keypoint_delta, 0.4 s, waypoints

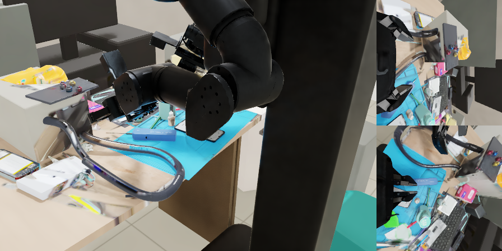R -50 493 1039, -42 90 8, 17 -1 99, 15. L -218 493 918, -50 61 61, 77 0 64, 107. Camera 626, 0 50 87, 100 0 0

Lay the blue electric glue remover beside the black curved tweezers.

R488525491494500454507500542
